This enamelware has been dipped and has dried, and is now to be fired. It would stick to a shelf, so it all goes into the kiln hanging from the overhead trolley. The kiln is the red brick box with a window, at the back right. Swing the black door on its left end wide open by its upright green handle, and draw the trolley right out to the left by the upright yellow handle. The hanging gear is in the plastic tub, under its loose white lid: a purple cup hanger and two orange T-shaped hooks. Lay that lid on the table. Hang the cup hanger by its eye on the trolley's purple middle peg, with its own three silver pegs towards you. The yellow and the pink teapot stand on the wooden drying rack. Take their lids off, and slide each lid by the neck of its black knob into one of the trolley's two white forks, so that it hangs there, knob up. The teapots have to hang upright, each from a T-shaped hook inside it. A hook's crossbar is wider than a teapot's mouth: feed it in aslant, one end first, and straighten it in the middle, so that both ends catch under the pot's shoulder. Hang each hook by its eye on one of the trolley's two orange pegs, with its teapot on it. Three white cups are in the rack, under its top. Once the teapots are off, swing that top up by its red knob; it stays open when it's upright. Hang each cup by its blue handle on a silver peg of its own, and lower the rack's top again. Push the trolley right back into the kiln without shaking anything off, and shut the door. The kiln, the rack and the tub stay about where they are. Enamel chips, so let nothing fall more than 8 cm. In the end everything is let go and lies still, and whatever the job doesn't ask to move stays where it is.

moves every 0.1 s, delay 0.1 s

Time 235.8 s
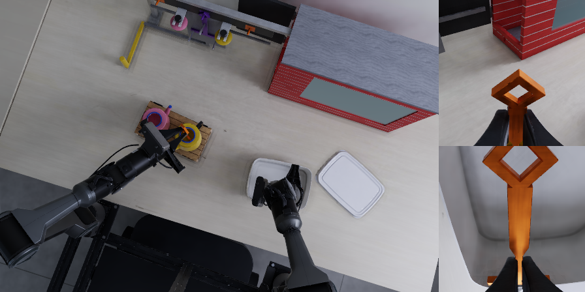C583 R553787248532594509515485598004 L480759291572540556562499421012

R468475506536476508496 L531474536492496504490
R464476509537477512496 L539482545492492505490
R461475511537477515496 L542487547493490506490
R458472511536477519496 L534492538495491506490
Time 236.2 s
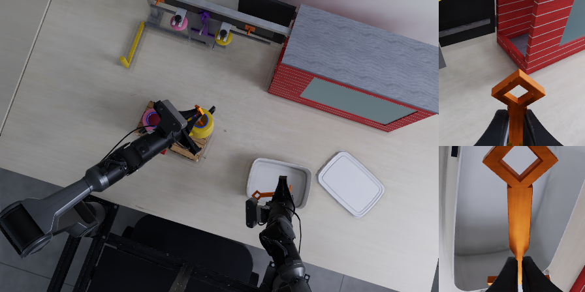C583 R544780250518586548496452588004 L490753303568548556565496425012

R469480507524484514496 L526491531499489503490
R481488503512491508496 L515491520503491501490
R477485504515489511496 L523487528505488500490
R464476506520483518496 L533483539508484498490
